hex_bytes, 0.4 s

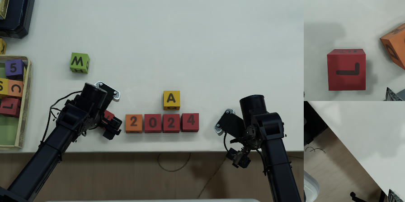R 262 1234 180, 2 100 0, 58 -1 81, 77. L -150 1262 259, 15 96 24, 85 0 -53, 78. Camera 1361, 0 97 24, 100 0 0

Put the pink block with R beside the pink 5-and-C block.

8008008008008008001DD7F08058B08008008001DB
